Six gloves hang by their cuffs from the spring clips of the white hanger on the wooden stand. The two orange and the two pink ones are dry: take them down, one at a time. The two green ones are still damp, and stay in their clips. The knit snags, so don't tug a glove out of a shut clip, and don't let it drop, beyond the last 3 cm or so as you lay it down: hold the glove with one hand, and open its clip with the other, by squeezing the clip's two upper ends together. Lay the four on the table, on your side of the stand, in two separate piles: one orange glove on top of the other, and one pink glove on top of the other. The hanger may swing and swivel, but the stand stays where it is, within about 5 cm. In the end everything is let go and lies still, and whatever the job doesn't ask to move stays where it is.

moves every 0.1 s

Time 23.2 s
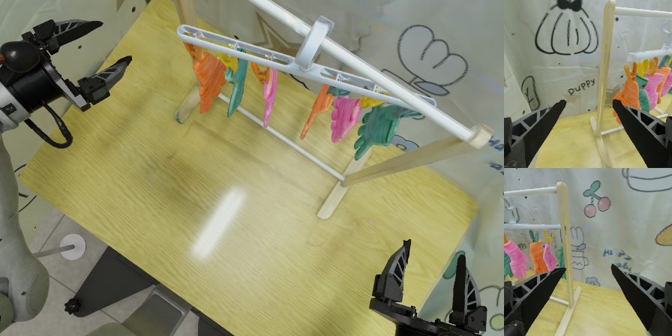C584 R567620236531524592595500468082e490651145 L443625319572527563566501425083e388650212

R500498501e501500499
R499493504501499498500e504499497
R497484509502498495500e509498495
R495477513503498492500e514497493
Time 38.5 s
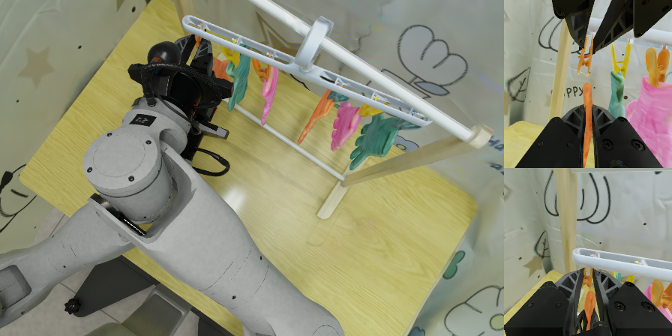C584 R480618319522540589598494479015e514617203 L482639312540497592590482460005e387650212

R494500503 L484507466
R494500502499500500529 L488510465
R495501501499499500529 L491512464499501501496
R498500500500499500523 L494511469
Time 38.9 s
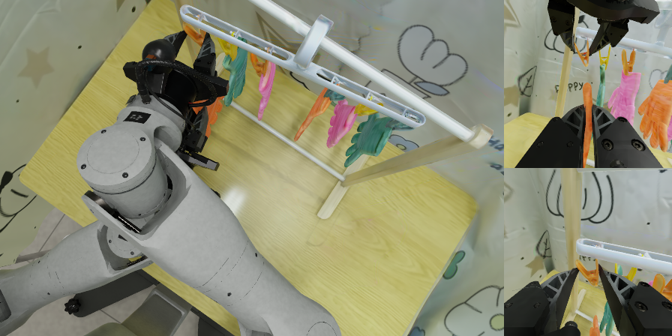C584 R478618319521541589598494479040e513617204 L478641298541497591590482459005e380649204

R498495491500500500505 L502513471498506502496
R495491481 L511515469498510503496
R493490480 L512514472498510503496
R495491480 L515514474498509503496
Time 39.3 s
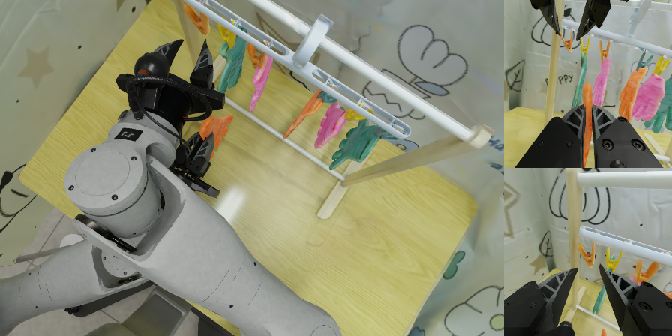C584 R477615313521541589598494479042e514618202 L482646287551500586585484449005e375647201

R495490479 L518515474498510503496
R495490479 L520517473498510503496
R505493479504501497500 L519520474498511503496
R516497479507503495500 L520521473498512503496
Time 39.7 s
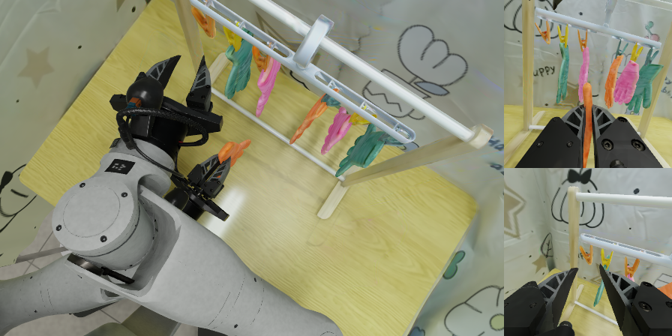C584 R478612304524537590597493477042e517621198 L491652276564504577577486437005e373647202

R516502481506503496500 L515518478498509503496
R519502481507502496500 L499519492496504501496
R525502480509503494500 L486522503494500498496
R524504481508503494500e512513470 L481523506495498498496
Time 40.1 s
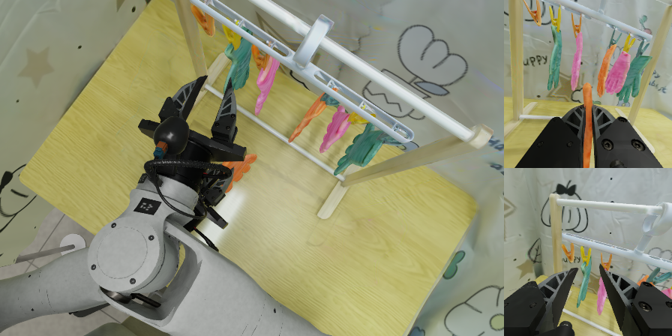C584 R488611297531523592595489471042e524623188 L491658274568507573573481434005e370646202

R520505482508503495500e509514471 L478524508495497499496
R523506481508504496500 L474526512494497498496
R524505481508503495500 L472529513493496498496
R524504481508503495500 L471528514493496498496
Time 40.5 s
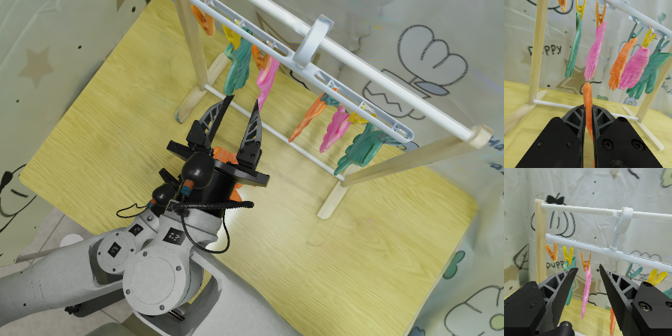C584 R498612289537509593593487464042e529626176 L481667278565510575575472440005e367644200

R525504481508504494500e510504469 L472527513493496497496
R524505482508503494500e508504469 L471527513494495498496
R514506489504502498500 L472527513494495498496
R504504496 L471527513495496498496
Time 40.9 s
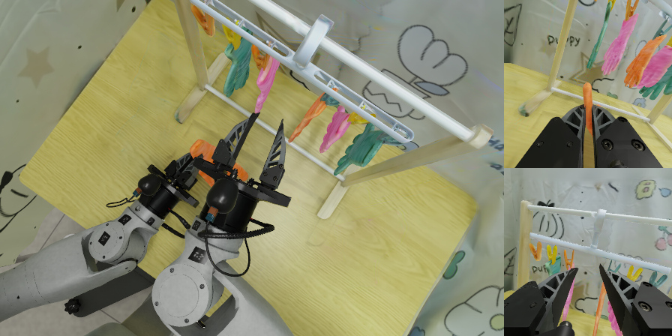C584 R506613284541498591590485460042e532627167 L471676283561513578576463447005e363642200

L471527513495496499496
L469525514496497500496
L468519515
L468517516
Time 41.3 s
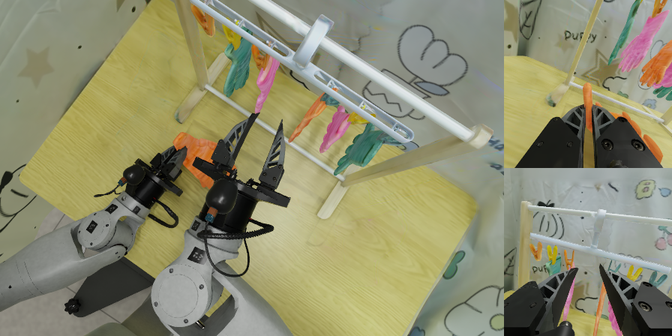C584 R506613284541498591590485460042e532627167 L460684289559515580577459451005e360640201

L467513516
L465509517
Re496505497 L470506514
Re496505497 L481504508500499501540
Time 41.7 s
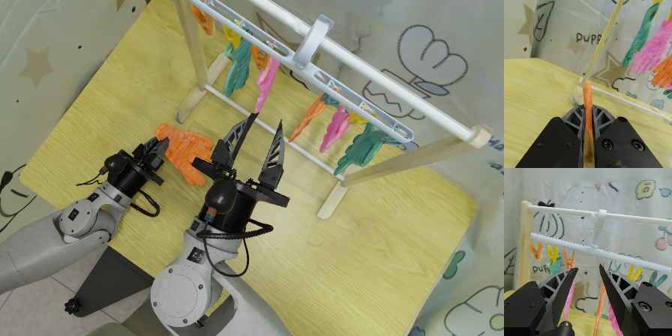C584 R506614284541499591590485460042e532627166 L450687295558515580577460451010e355637203

L489503504500499501540
L491502503500500501537
L489502504500500500517
L485502504500500500505
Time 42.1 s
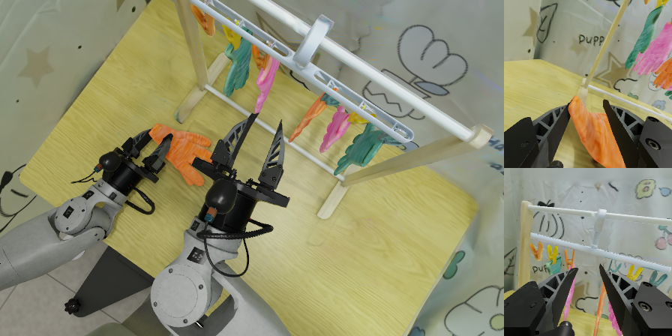C584 R506614284541499591590485460042e531628166 L447687296558515580577460451051e354636203

L483502503
L479500502
L477499501
L483484500501500502500
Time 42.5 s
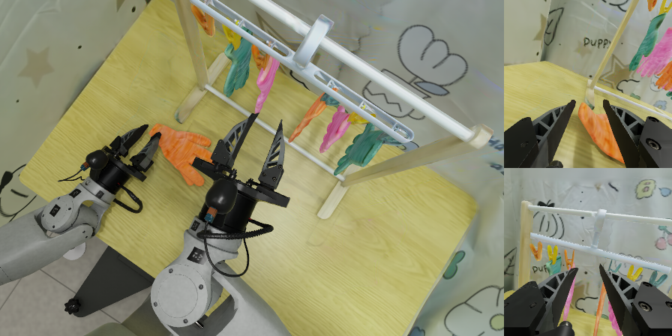C584 R506613284541499591590485460042e531628166 L440686297558515580578460451051e350632203

L490470499502501502500
L496471499502502501500
Re497504497 L501479499505504504500
Re496505497 L505481499508505506500
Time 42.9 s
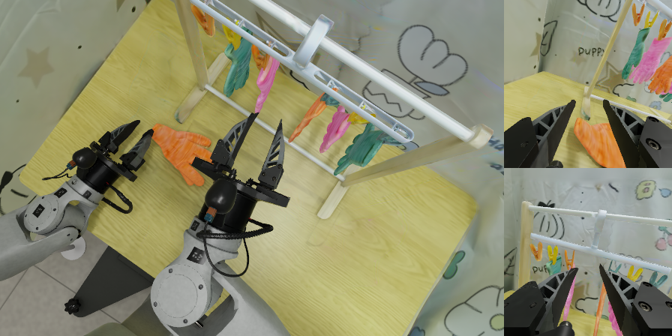C584 R506613284541498591590485460042e531629166 L440675296561513578577466446051e345627204

L506482499508505505500
L503490499504502503500
L502492500504502503500
L503491500504503503500
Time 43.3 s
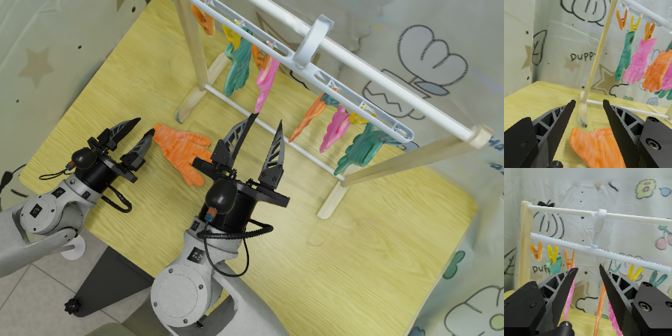C584 R506614284541499591590485460042e530629166 L442670296564510576576474440051e343626205

L503491500504502503500
L502492500504502502500
L501494500503502502500
L501494500502502502500
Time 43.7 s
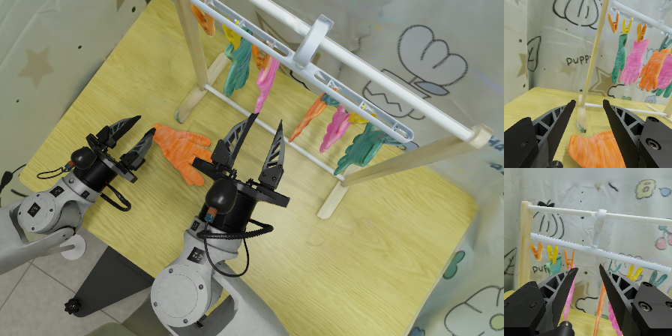C584 R506613284541499591590485460042e530629165 L443667296566508575575479437051e343625206

L501494500502501502500
L501494500503501502500
L501496500
hold
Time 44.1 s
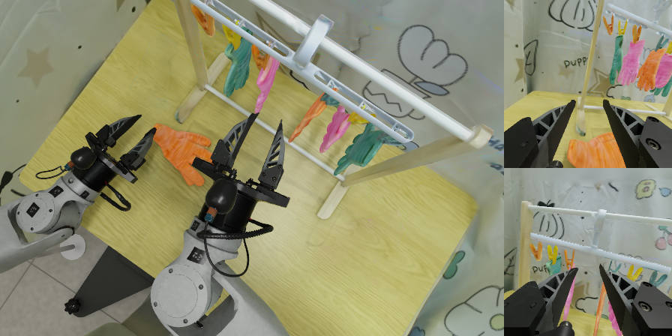C584 R506613284541499591590485460042e530629165 L444666296567507574574482435051e342624207

hold
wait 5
L508488501499500502492
L516475501498500503492
L521465501499501502500
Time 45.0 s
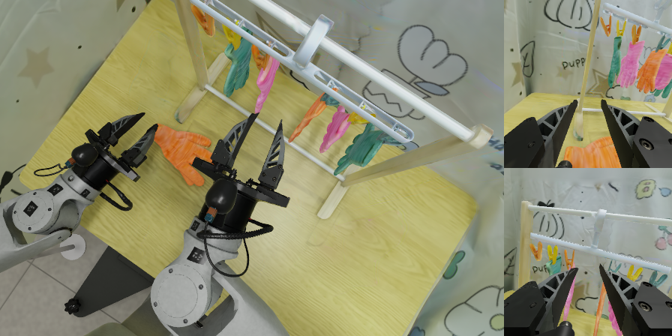C584 R506613284541499591590485460042e530629165 L448660296566512574575484436044e342624208

L514477501
L515476502499500501500
L518473502498500503500
L523462502499501502500
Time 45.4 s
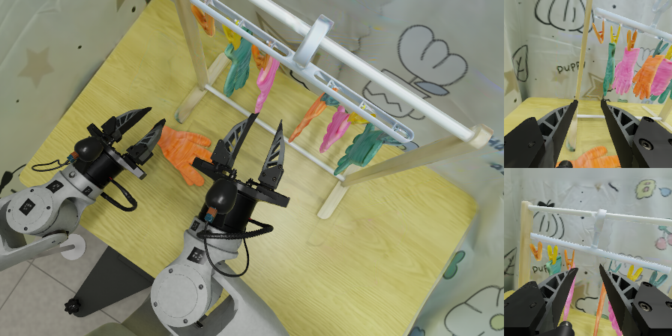C584 R506613284541499591590485460042e530630166 L454651296566517574576485436044e342624211

L515474502
R497509503500502500500 L515473502500500501500
R493519506500504500500 L518473503498499503500
R491527507499505500500 L524463502499500502500
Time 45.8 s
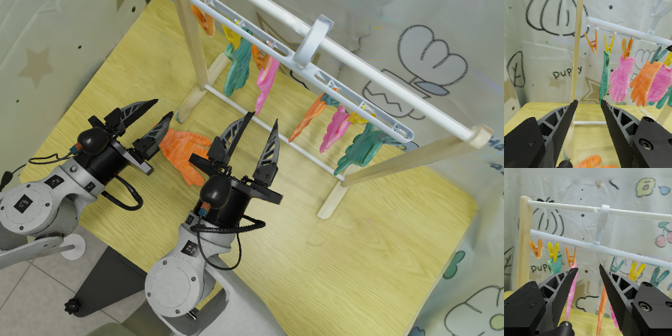C584 R504617285544498590589485456042e527632168 L460641297564523574577488437044e346627216

R495519504499503500500 L516474501
R495518504499503500500e484513502 L516473501500501500500
R494521506500505500500e478516504 L519473501498500502500
R492528507499505500500 L524461502499500501500
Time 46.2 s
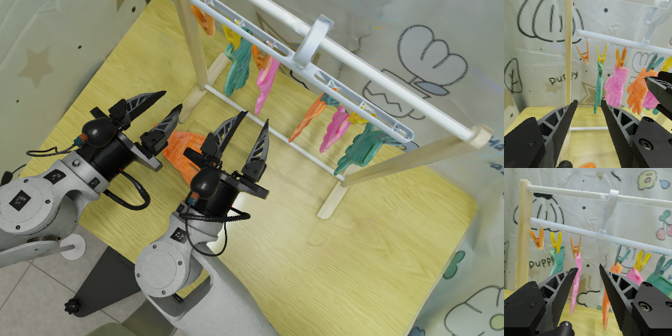C584 R501625287549498587586485451042e520637170 L466632297563527573577490437044e353633222

R496519504499503500500 L518472501
R493514506499503500500 L518470502500501499500
R489512509500505500500e473512509 L519472501497501502500
R486515511500505500500e467514510 L524461502499500501500
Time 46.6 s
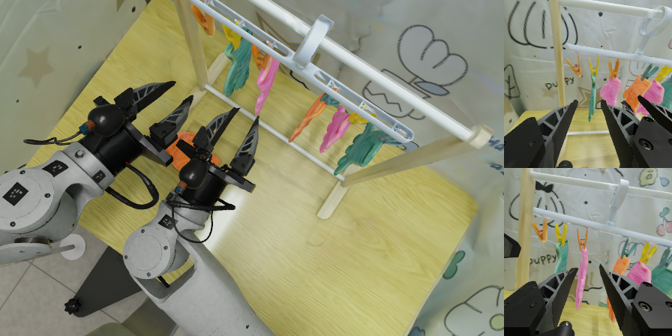C584 R497630290553497584583484447042e512640174 L473623298561532572578492438044e366639229

R492513507499503501500 L518469501
R498506502 L523474500499501499500e533500530
R502501500 L528480501497501503500e543497535
Re492505495 L531474503499501503500
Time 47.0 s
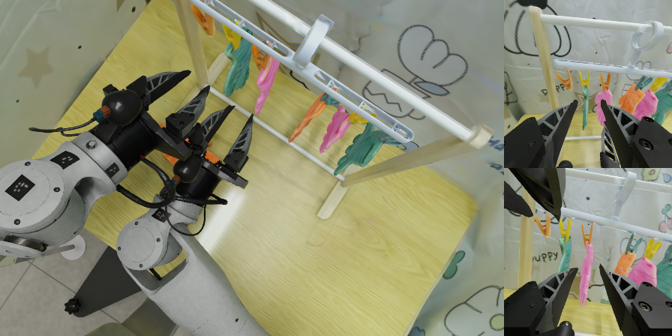C584 R496632292555498584583484446042e508642175 L481614299560537571578493438044e381641240

Re490506494 L521481501
R501504499 L519490500499501499500e515491520
L520498501499501501500e510487524
L519497502500500502500
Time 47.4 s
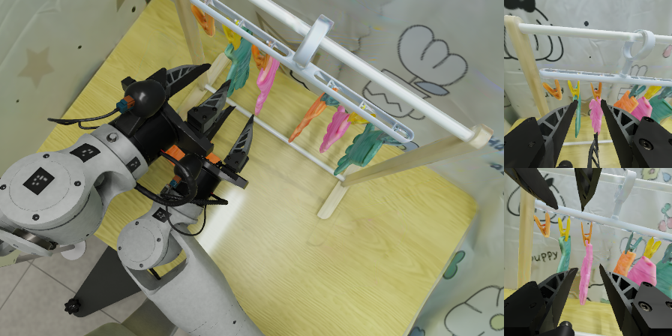C584 R496633292555499584582484446042e506643173 L488611300559538571578493438044e390639247

L516498501
Re492505496 L515498499499501501500e505487519
Re491505496 L511499500e499483522
L507496503
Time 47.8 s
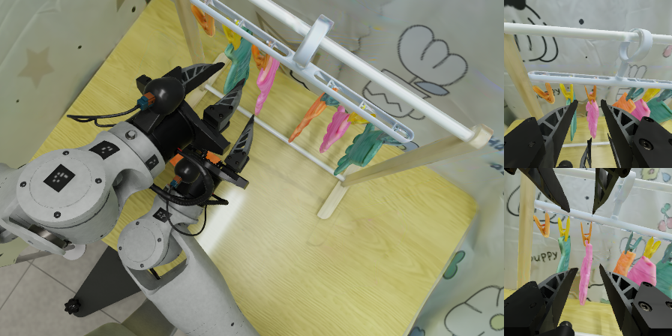C584 R496633291555499584582484445042e504644172 L493610300559539570578493438044e393635253

L508499501
L508500500499500501500e501488514
L508500500e500485517
L506497502
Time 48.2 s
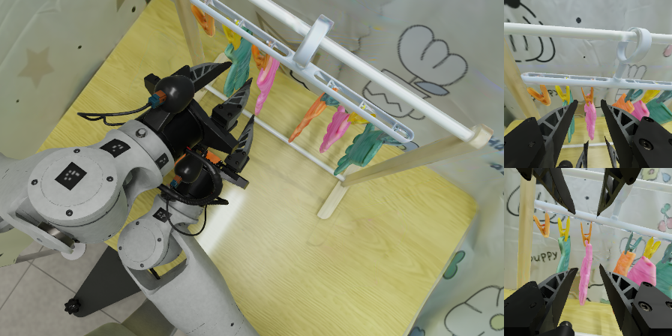C584 R496633291555498583582484445042e504644172 L495610300559540570578494438044e393631257

L504499501
Re494503498 L503500500
Re495502498 L502500499
L502500499
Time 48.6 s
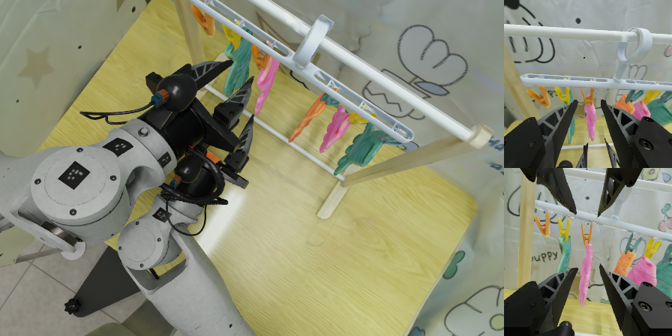C584 R496633292555499584582484446042e503645172 L496610300558540570578494438044e394631257

L502500499
L502500499
hold
hold
hold
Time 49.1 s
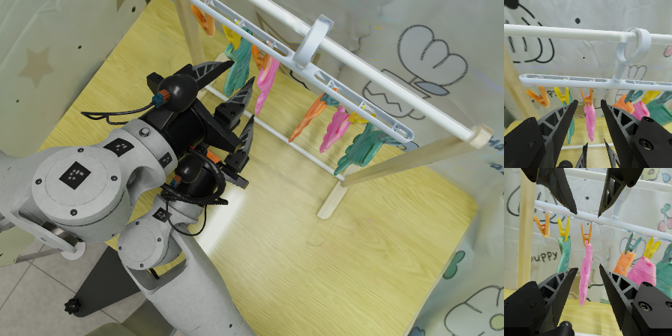C584 R496633292555498583582484445042e504645171 L496610300559540570578494438044e394631257

hold
R507499512501494501500
R514498523502487502500
R516496515502493501500
R513496513
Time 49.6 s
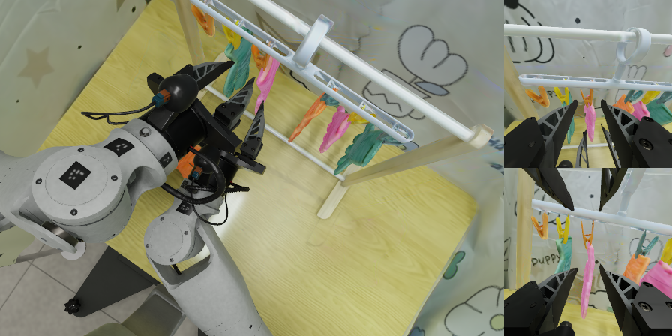C584 R500632298546498589588487455042e509642171 L496610300559540570578494438044e394631257

R508498518501498501500
R510497517
R509498513
R506499512
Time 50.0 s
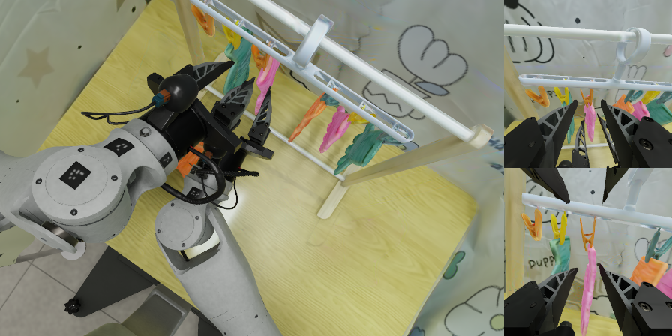C584 R503632304544498590589487456042e510641175 L496610300559540570578494438044e394631257

R505499511
R504499509
R503498507
R503498506
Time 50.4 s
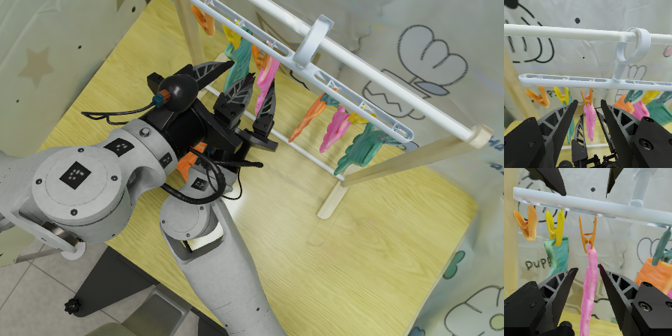C584 R504632307544498590589487456042e510640177 L496610300559540570578494438044e394631257

R503499505
R502499505
R502499506
R501498504
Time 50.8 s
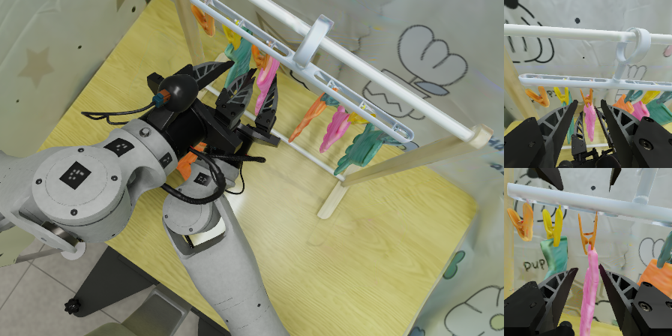C584 R505632309544498590589487456042e510640178 L496610300559540570578494438044e394631257

R501498502500500500460
R500499501500500500460
R500499501500500500471
R500499500500500500491
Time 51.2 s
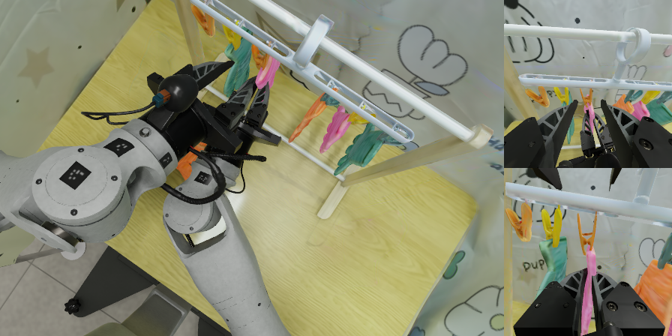C584 R506632309544498590589487456007e510640179 L496610300559540570578494438044e394631257

R500499500500500500494
R500499500500500500494
R500499500500500500494
hold
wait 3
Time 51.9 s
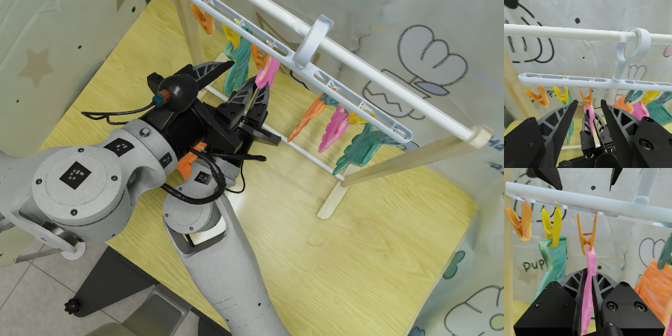C584 R506632309544498590589487456007e510639179 L496610300559540570578494438044e394631257

hold
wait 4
L506504510500501501500
L512508518501501502500
L508507519
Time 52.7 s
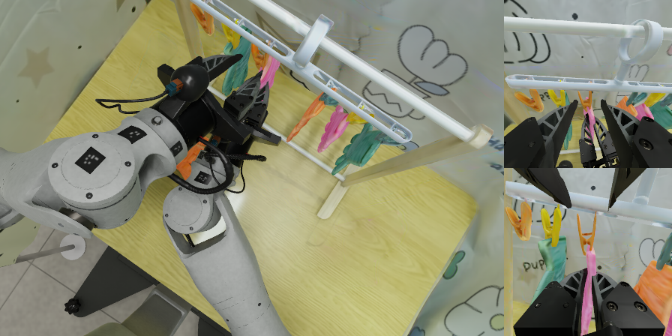C584 R506632309544498590589487456007e510639179 L500612304559541569577495437044e395629259

L507506514e498488511
L507505513e498488511
L505504513
L505503510
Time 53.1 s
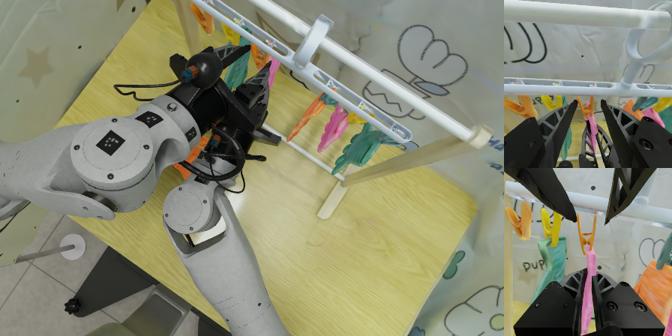C584 R506632309544498590589487456007e510639179 L503615308559541570578495437044e395627261

L504503508
L502502504
L502501503
L503501504e499493505
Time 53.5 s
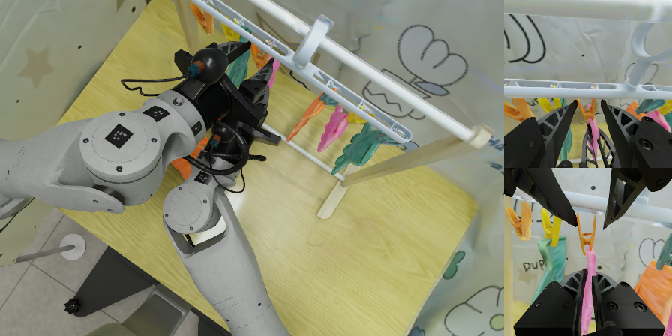C584 R506632309544498590589487456007e510639179 L504616310559541570578495437044e395626262

L502501503e498493506
L501500502501500501460
R501500499 L502500499500500501460
R501500499 L504500497500500500471
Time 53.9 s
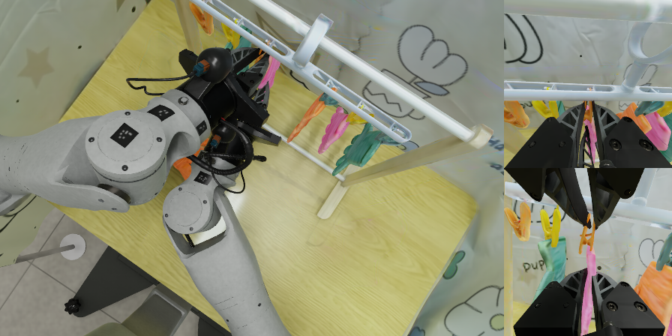C584 R506632309544498590589487456007e510639179 L505615310559541570578495437013e396624263

R501501499 L501501499500499500488
L500501500500499500488
L500500500500500500488
hold
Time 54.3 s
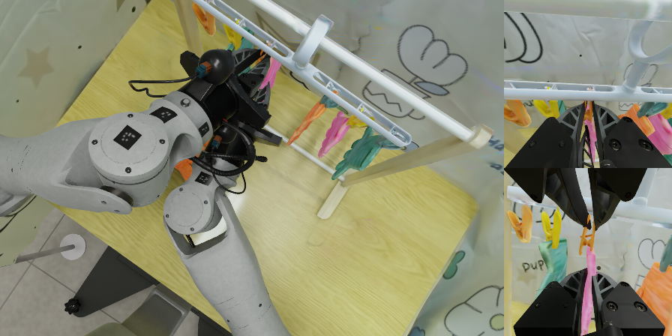C584 R506632309544498590589487456007e510640178 L506616310559541570578495437013e396625263

hold
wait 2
R500513497
R501525494
R494524482 L497500502
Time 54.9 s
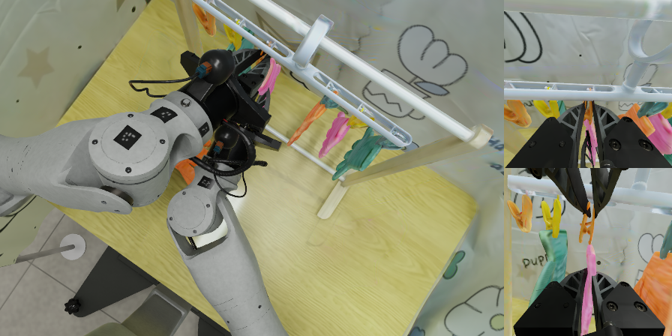C584 R506637307544498590589487456007e510641176 L506616310559541570578495437013e396625263

R487512472 L496500503
R482506468 L494500504
R483508468 L496501503500499501532
R484510467 L497502502500499501532
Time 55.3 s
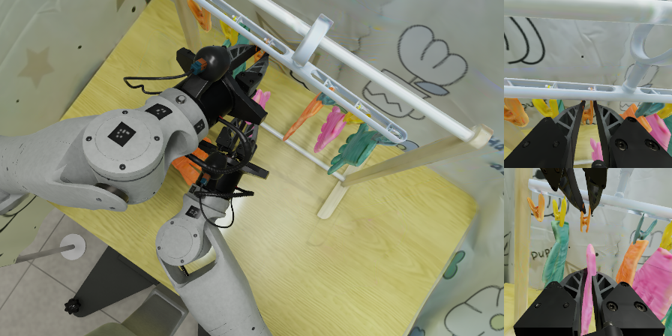C584 R500641294545498589589487456007e510643166 L504615311558541570578496437029e395624263

R485510470500499501494 L499502501500500500524
R488514472501497507494 L493496491500500500505
R490518471501496512494 L485492484
R492518474500496511494 L486490483e490498501
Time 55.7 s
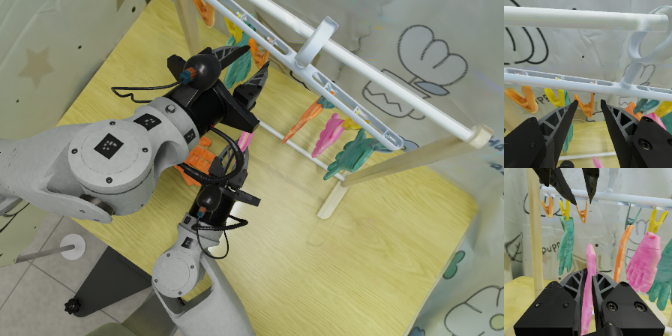C584 R496647283541502591591497459007e511644156 L501613307558541570578496438043e394625263

R494519475501495511494 L487491485e490497501
R496523474501495513494 L486490483
R497522476500496511494 L488490484
R505520478501499509494 L494495486504500499500
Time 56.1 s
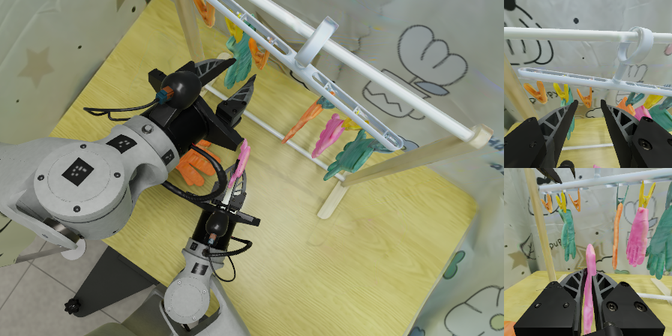C584 R495655273535506594593513465007e514643145 L496609300558540571578496438043e391624263

R513521478501502508494 L500498486508499498500
R515522479500503507494 L503502484508499498500
R517522480500503507494 L507504484509499498500
R520523479501503507494 L509504484510499498500
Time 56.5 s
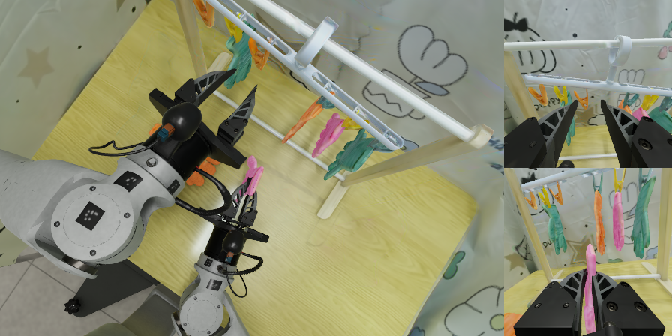C584 R501663265537509592589524462007e516640137 L498609296557527577580502440043e391627261

R522523479500504506494 L511506483510500499500
R521524480500504506494 L511505484511499499500e508514488
R520526480500504507494 L511506485511499498500e509516485
R521526479500505507494 L511509483509499498500
